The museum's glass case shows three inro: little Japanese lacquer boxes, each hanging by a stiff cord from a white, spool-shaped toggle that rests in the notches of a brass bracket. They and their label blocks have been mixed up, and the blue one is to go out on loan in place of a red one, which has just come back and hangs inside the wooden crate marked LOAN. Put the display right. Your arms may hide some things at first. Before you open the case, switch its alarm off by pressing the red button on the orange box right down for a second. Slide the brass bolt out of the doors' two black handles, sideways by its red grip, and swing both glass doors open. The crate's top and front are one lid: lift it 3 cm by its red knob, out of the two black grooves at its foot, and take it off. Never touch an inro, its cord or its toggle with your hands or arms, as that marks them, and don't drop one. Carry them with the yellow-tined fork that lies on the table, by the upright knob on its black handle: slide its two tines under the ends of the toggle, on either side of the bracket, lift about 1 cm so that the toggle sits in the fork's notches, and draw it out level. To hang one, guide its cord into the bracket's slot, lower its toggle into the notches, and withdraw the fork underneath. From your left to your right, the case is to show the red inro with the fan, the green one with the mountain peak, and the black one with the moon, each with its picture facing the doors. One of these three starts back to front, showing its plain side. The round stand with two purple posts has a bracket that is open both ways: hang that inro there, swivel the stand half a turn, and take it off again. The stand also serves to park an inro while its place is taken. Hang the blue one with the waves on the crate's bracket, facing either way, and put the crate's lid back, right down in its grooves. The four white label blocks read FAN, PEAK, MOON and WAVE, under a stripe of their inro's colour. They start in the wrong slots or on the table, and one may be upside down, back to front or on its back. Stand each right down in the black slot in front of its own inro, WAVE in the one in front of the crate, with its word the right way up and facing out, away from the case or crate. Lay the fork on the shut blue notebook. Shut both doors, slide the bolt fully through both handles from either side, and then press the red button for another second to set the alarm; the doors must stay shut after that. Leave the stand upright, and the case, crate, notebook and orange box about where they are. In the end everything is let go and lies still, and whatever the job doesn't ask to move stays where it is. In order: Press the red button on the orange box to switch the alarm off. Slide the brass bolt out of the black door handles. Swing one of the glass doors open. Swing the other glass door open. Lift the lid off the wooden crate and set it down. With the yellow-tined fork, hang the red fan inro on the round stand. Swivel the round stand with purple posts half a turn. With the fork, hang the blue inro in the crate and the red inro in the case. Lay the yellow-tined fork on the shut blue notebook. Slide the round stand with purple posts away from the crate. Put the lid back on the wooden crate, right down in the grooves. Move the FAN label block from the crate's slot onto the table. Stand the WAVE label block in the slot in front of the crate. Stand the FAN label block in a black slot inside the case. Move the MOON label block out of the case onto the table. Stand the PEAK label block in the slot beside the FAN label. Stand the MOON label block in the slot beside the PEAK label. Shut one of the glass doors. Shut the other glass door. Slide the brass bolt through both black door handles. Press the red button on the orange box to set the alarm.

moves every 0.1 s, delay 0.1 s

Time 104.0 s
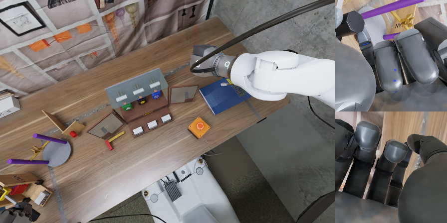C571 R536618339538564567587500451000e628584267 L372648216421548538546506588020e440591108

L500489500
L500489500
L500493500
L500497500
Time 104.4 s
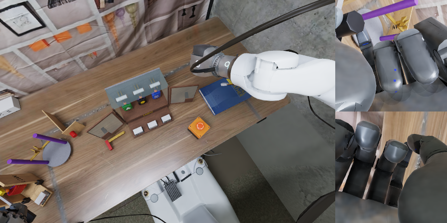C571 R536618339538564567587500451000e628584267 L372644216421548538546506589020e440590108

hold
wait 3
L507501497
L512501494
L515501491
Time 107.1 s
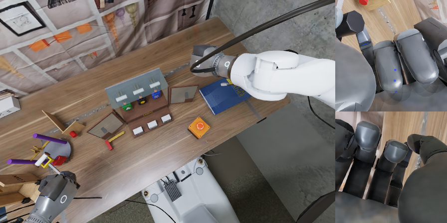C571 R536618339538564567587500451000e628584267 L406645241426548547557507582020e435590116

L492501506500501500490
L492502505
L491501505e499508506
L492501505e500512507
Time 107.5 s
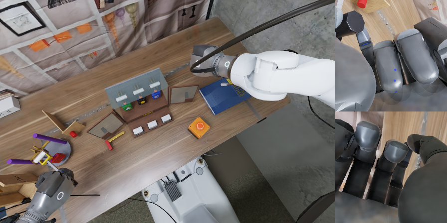C571 R536618339538564567587500451000e628584267 L403645243427548548558507581020e434591118

L495500504
L498501502
L498501500
L498502499
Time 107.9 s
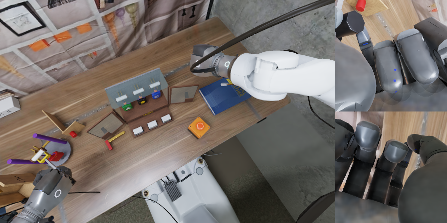C571 R536618339538564567587500451000e628584267 L402645245427548548558506581020e434593120

L498501499
L498501499
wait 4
L495500503501499501490
L490500507
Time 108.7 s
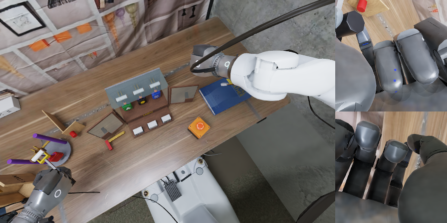C571 R536618339538564567587500451000e628584267 L401645245427548548558507581020e434593120

L488500509
L487499510e496505512
L487499510e496507513
L489499510
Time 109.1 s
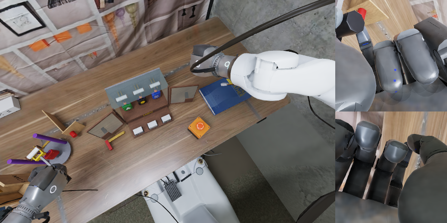C571 R536618339538564567587500451000e628584267 L396645248426547548557507582020e432593123

L492502507
L494506505
L498508503e502509505
L500508502e503511503
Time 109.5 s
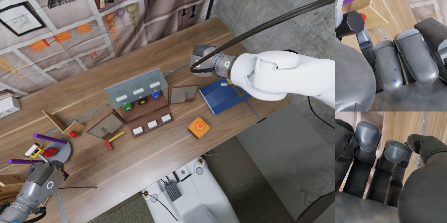C571 R536618339538564567587500451000e628584267 L393647250426547548557507582020e431595127

L502507501
L500506501
L500507501
L501509500
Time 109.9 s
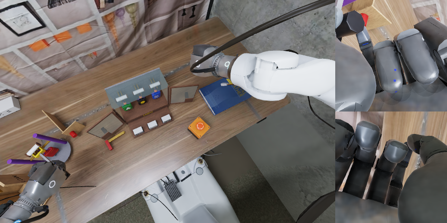C571 R536618339538564567587500451000e628584267 L393649250426547548557507582020e432597127

L502505501
L501502500
hold
hold
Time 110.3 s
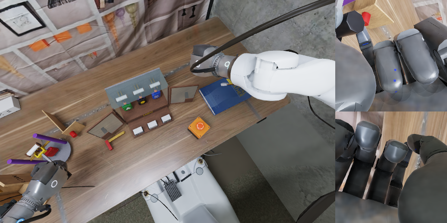C571 R536618339538564567587500451000e628584267 L393651250426547548557506582020e432598127

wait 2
L506500497
L512500493
L519500489
L521499487
L527504487500498500490
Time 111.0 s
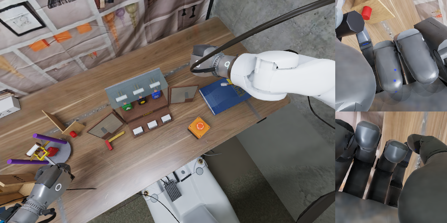C571 R536618339538564567587500451000e628584267 L398651247426547548557506582020e435599123

L532509488500496500490
L534518497500493499490
L531523506500490500490
L529525511500490500490
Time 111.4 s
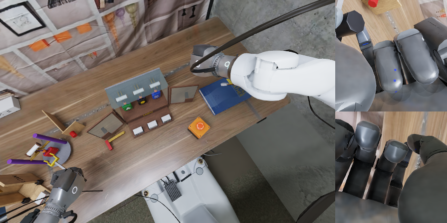C571 R536618339538564567587500451000e628584267 L407656244421547540549507587020e440606119

L532526513500491499490
L532526513500490499490
L532525513501491499490
L529525512501492499490
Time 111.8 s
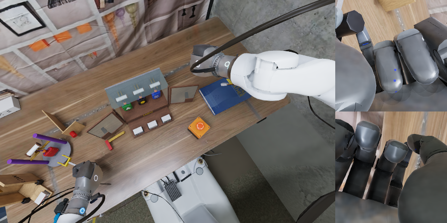C571 R536618339538564567587500451000e628584267 L417666248416547527534507594020e446617123

L524523510500493499490
L520520509500494499490e510514511
L514514506500496499490e506508508
L507513503
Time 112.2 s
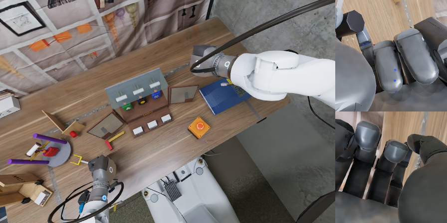C571 R536618339538564567587500451000e628584267 L425675251414547519525506597020e452625128

L503512502
L501512501
L502510500
L502509500
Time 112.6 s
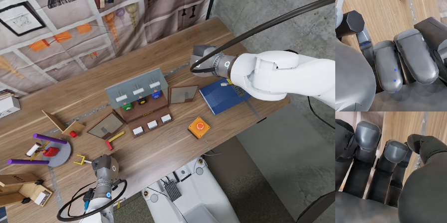C571 R536618339538564567587500451000e628584267 L425679252414547518524506597020e453626128

L502506500
L502507500
L501507500
L502508500
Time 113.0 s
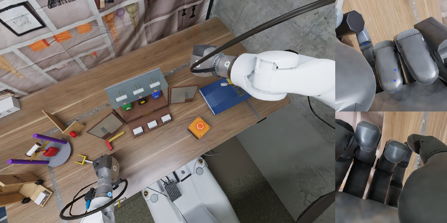C571 R536618339538564567587500451000e628584267 L425681252414547518524506597020e453626128

L502505500
L502502500
hold
hold
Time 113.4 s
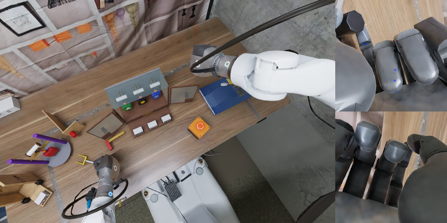C571 R536618339538564567587500451000e628584267 L426682252414547518523506597020e454627128

hold
L500498500500500500527
L499495499500500500527
L499496499500500500520
L498497499
hold
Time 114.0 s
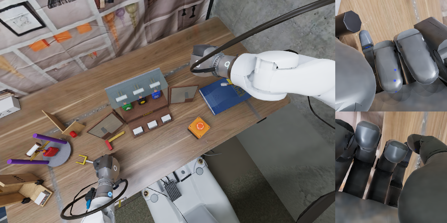C571 R536618339538564567587500451000e628584267 L426681252414547518524506597041e454627128

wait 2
L510490497
L520481495
L512473501501500497500
L498471505502500495500
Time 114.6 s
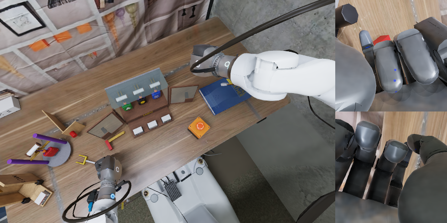C571 R536618339538564567587500451000e628584267 L430677251414549518524507597041e454626128

L470465513504497493540
L456463518505495490540
L446462521506493489531
L446463522506493489514
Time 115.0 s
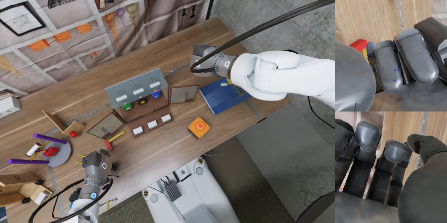C571 R536618339538564567587500451000e628584267 L422666255422559518521499598082e449624133

L449464523506492489507e477484528
L450465524506492489500e477483530
L451466525507491489500
L453467526507491489500
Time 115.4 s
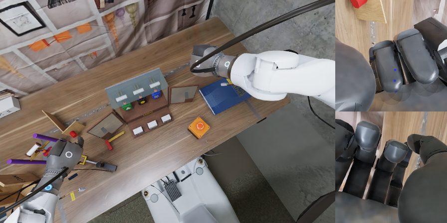C571 R536618339538564567587500451000e628584267 L404653264431570516511488599092e441619144

L455467527507491489500
L457468528507491490500
L458469529507492490500
L459470530507492490500
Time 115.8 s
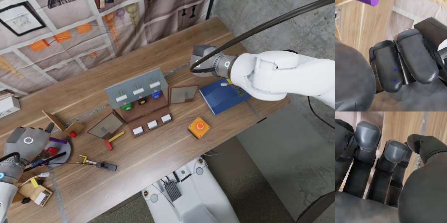C571 R536618339538564567587500451000e628584267 L387640274440578515496478598092e435613157

L464474526507493492500
L470478522506494494500
L473482519504494494500
L483488513503496496500
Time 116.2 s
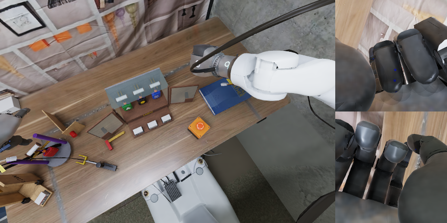C571 R536618339538564567587500451000e628584267 L373631284447583517485471594092e432605169

L484489513503497497500
L483493513503496496500
L482490513503496496500
L485491511503497497500e495483511
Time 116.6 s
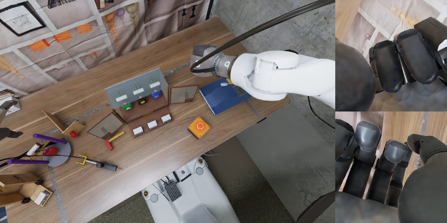C571 R536618339538564567587500451000e628584267 L366626288450585518478468592092e430599175

L492495507502498498500
L496505502
L499510501
L499511501
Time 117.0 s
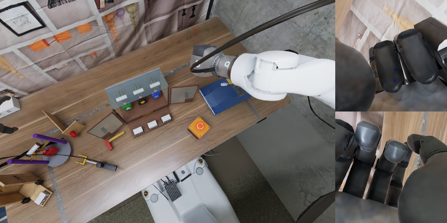C571 R536618339538564567587500451000e628584267 L363625291452585519476466591092e429595178

L499511500
L499510501
L499510501
L500510501
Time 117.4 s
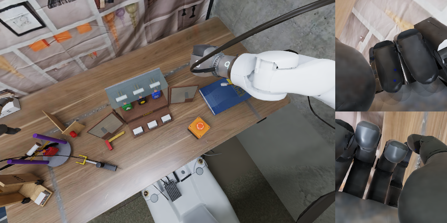C571 R536618339538564567587500451000e628584267 L363629291452585519476466591092e429595178

L500506501
L500504500
L500502500
hold
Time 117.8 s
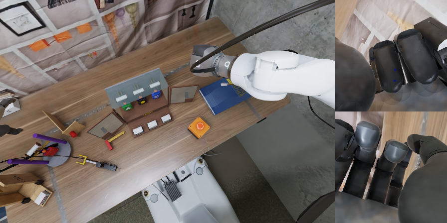C571 R536618339538564567587500451000e628584267 L363630291452585519476466591092e430596178

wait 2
L500511500
L500520500
L504524499
L508520499
L515510497
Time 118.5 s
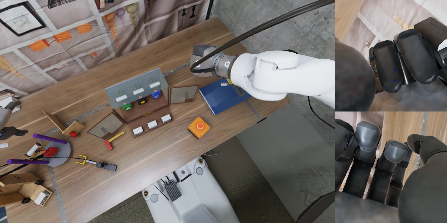C571 R536618339538564567587500451000e628584267 L363637291452586519475466591092e431598177

L521502494
L522497490
L520497487
L517498483
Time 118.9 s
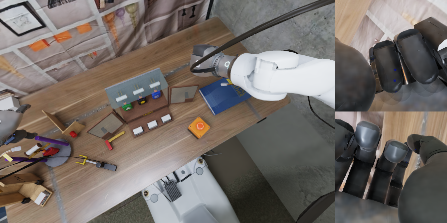C571 R536618339538564567587500451000e628584267 L371639288452586519475466591092e433606171

L513499480
L509499478
L506499476
L502500475
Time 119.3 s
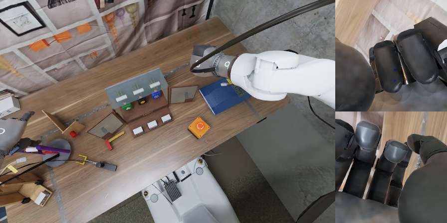C571 R536618339538564567587500451000e628584267 L376638281452586519476466591092e435611162

L498500475
L493500475e496496477
L490500476e495494479
L486501479
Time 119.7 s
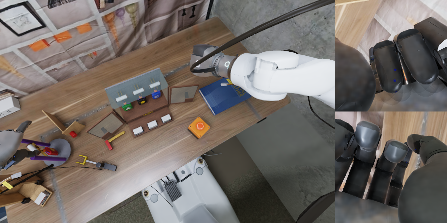C571 R536618339538564567587500451000e628584267 L375638272452586519476466591092e435612154

L485501482
L481501484
L477500486
L484499492
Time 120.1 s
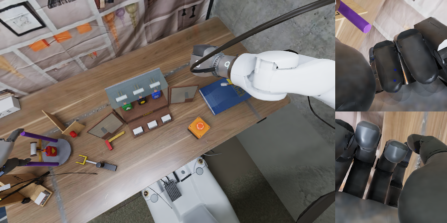C571 R536618339538564567587500451000e628584267 L369639265452586519476466591092e433610151

L486498496
L488499498
L489499498
L490499499
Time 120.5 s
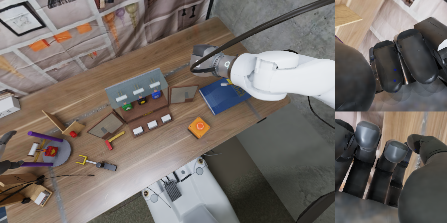C571 R536618339538564567587500451000e628584267 L364639264452586519476466591092e431607152

L490499500
L490499499
L493499499
L493499500
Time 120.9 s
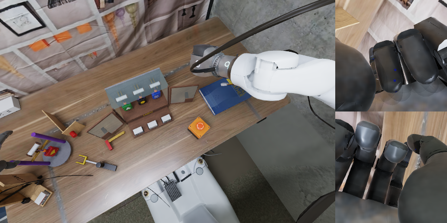C571 R536618339538564567587500451000e628584267 L361639264452586519476466591092e430605154

L492499501
L491499501
L492499500
L494499499
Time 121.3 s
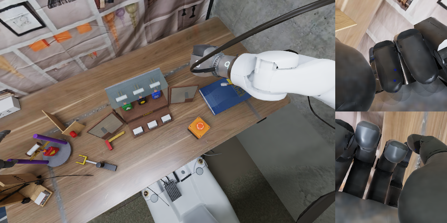C571 R536618339538564567587500451000e628584267 L359639265452586519476466591092e429603155

L496499499
L499498500
hold
hold
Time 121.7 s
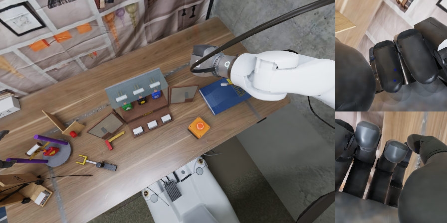C571 R536618339538564567587500451000e628584267 L358639264452586519475466591092e429602156

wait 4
L504494499
L508488497
L507477497
L504469498
L515481497498503504500
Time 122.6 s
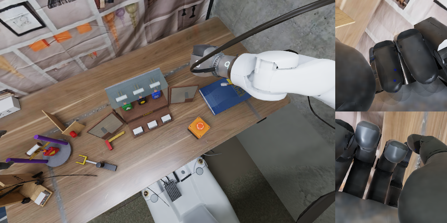C571 R536618339538564567587500451000e628584267 L360633263452586518475467591092e429603154

L528497495496506508500
L528510494496506506500
L527515494496506506461
L528515493496505507461
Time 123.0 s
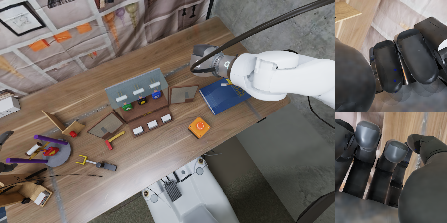C571 R536618339538564567587500451000e628584267 L369631262446583518484469594082e430605149

L534519493495506508484
L523514495496504505500e505504484
L523513495497504505492e505503485
L526515494496505507492
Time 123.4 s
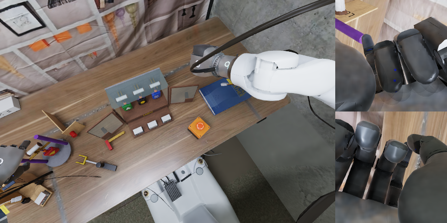C571 R536618339538564567587500451000e628584267 L379636260440578517493473596051e433608142

L536522493495507507500
L524514495497504504500
L523513495497503504500
L525515495497504506500
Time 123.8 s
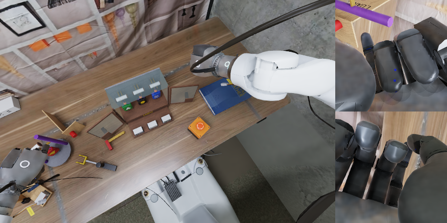C571 R536618339538564567587500451000e628584267 L389642257435574517501479598046e436611136

L535521494496506507500
L525515496497504504500
L525515496497503504500
L527517495497503506500
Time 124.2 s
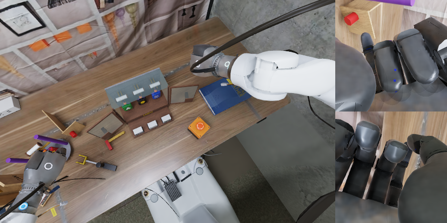C571 R536618339538564567587500451000e628584267 L398648256430569517508484598046e439613132

L537522494496505506500
L527516496497504503500
L525515496497503504500
L527517495496503506500
